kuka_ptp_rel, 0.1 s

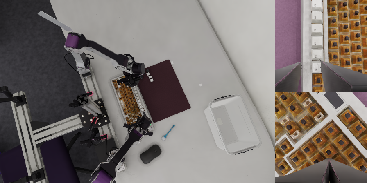R joints 31 78 27 -23 -5 -18, 189 -162 34, 17 20 -96, 77 -64 0, 0. L joints -33 96 50 -28 14 58, 251 80 65, 11 -35 -93, -99 1 -12, 24. Camera 149 -227 1201, 9 22 -97, 93 -36 0

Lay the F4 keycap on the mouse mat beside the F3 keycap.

L: PTP_REL {A1 -0.02, A2 0.44, A3 -0.32, A4 0.65, A5 -0.02, A6 -0.05}
